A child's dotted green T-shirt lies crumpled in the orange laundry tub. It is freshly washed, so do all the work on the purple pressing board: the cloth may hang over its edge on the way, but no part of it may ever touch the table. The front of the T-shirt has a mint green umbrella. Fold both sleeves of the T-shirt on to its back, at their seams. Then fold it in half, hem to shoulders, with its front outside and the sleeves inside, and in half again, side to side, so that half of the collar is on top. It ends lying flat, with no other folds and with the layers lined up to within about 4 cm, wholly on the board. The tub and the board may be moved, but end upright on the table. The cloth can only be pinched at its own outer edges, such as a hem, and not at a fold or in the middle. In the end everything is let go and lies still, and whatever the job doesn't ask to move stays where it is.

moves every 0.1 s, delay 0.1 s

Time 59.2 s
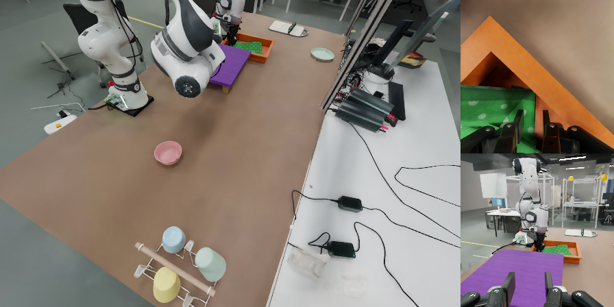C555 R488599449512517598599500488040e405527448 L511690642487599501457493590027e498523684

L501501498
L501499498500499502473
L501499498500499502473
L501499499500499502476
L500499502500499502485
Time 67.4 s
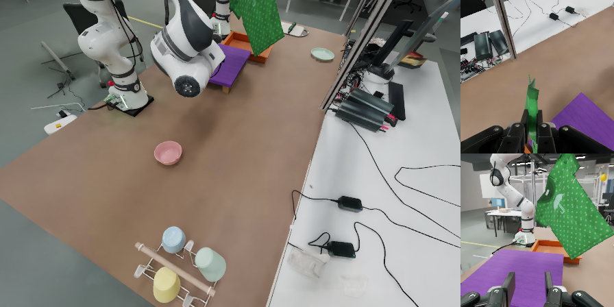C555 R488599449512517598599500487040e405527449 L540525585529580447413499450012e446538688

hold
hold
hold
hold
hold
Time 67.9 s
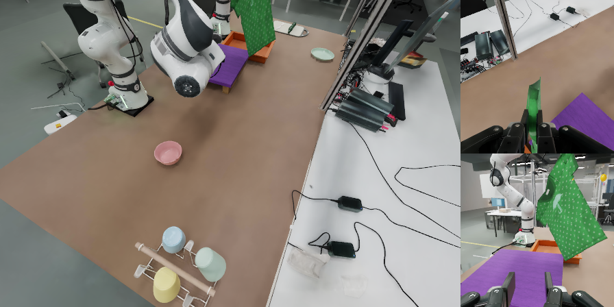C555 R488599449512517598599500487040e405527449 L540525585530580447413499450012e446539688

hold
hold
hold
hold
hold
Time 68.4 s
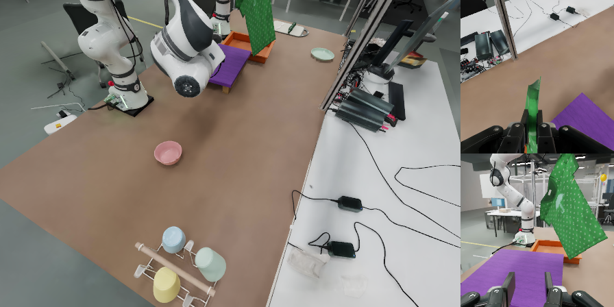C555 R488599449512517598599500487040e405527449 L540525585530580447413499450012e446539688

hold
hold
hold
hold
hold
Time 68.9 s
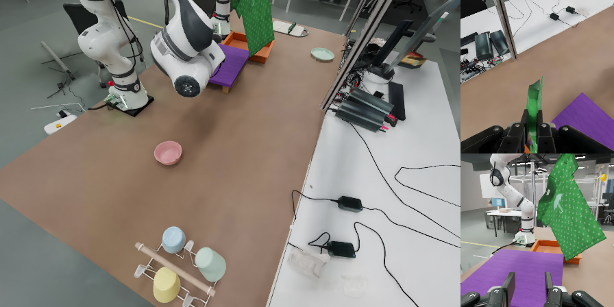C555 R488599449512517598599500487040e405527449 L540525585530580447413500450012e446539688

hold
hold
hold
hold
hold
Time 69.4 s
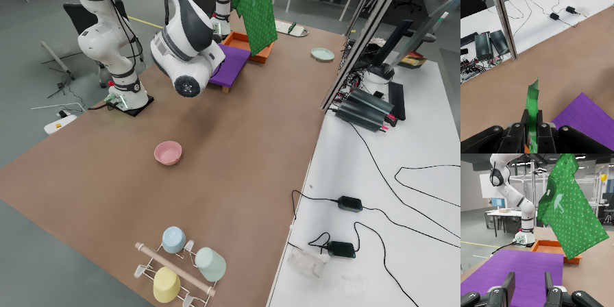C555 R488599449512517598599500487040e405527449 L540525585530580447413500450012e446539688

hold
hold
hold
hold
hold
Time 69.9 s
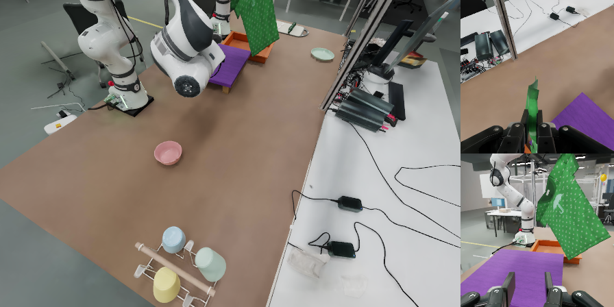C555 R488599449512517598599500487040e405527449 L540525585530580447413500450012e446539688

hold
hold
hold
hold
hold
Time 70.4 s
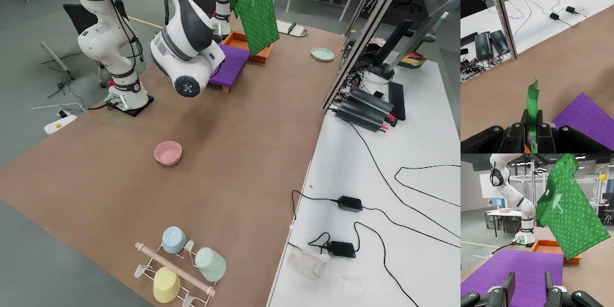C555 R488599449512517598599500487040e405527449 L540525585530580447413500450012e446539688

hold
hold
hold
hold
hold
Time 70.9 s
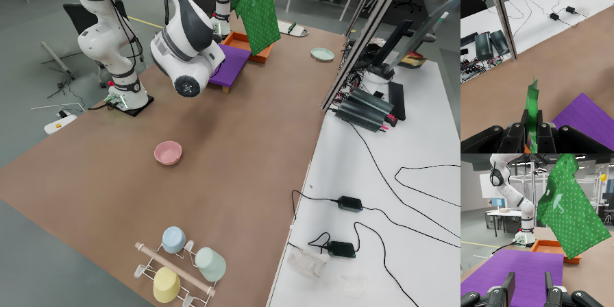C555 R488599449512517598599500487040e405527449 L540525585530580447413500450012e446539688

hold
hold
hold
hold
hold
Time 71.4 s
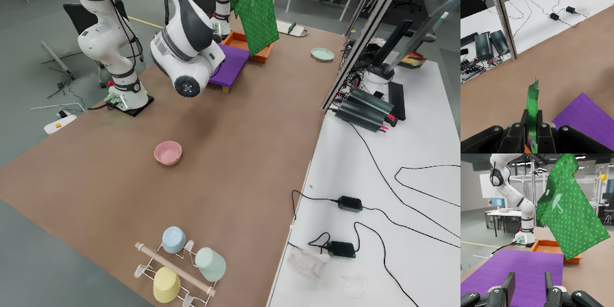C555 R488599449512517598599500487040e405527449 L540525585530580447413500450012e446539688

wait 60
R500500500499499500500 L495501499
R501499501 L491501497
R501499502496499500500 L480504494501502500490
R501499503493499501500 L471506491
R501498505490499501500 L458508488501504500490
R501496507489499501500 L450510486500505500490
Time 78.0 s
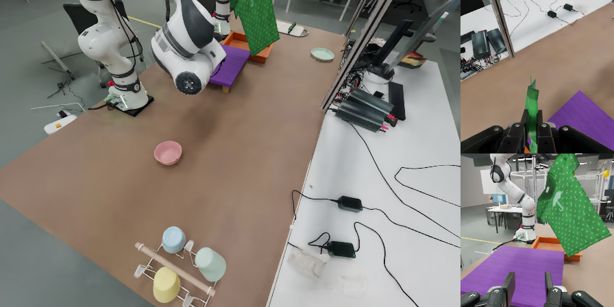C555 R488599449511521597599500489040e404527449 L536526583528581448412500452012e445539688

R501495509488498501500 L445512485500505500490
R501496509488498502500 L445515485500505500490
R501497509488499502500 L447521486500505500490
R501498508489499502500 L450525487500504500490
R501498508490499501500 L455532488500504500490
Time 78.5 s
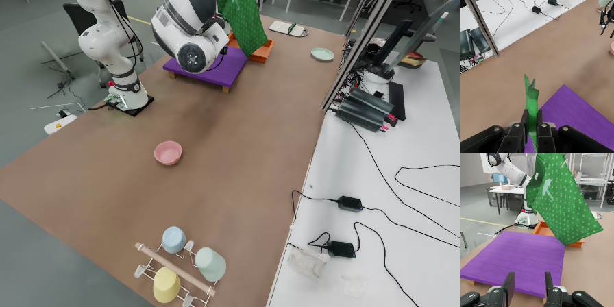C555 R489597451508536593600499491040e398524453 L516530576524582448409500458012e440543691

R500499508490499501500 L458537490500504500490e479519517
R500500508491499502500 L461540490500504500490e479519518
R500500508491499502500 L463541489499503500490
R500500508491499502500 L465540488499503500490
R500500507491500502500 L466540487498503499490
